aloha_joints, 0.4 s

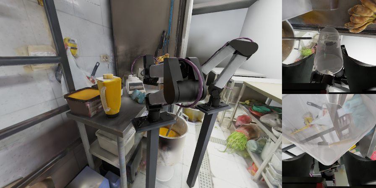R joints 44 70 18 41 -4 109, 233 56 765, 66 73 -19, -38 9 -92, 71. L joints -8 29 19 -9 27 -75, 220 94 775, 78 -56 -29, 17 -26 95, 69. Camera -411 456 929, 88 -32 -36, -34 -94 0
[-0.133, 0.499, 0.324, -0.161, 0.467, -1.302, 0.80, 0.762, 1.228, 0.307, 0.722, -0.075, 1.910, 0.81]

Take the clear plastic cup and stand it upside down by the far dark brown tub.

[-0.133, 0.499, 0.324, -0.160, 0.468, -1.303, 0.29, 0.762, 1.228, 0.307, 0.721, -0.075, 1.909, 0.34]
